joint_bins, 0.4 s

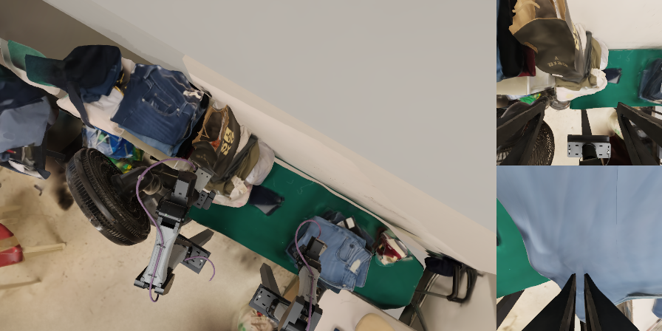R joints 3 96 37 -25 8 17, 246 -242 184, 9 -14 -99, -25 -96 11, 9. L joints 13 75 89 -79 6 12, 274 275 500, 45 -1 -89, -1 -100 0, 90. Camera 295 92 1698, 11 6 -99, 51 -86 0

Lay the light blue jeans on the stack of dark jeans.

128 128 130 128 128 129 129 128 128 128 128 128 128 255
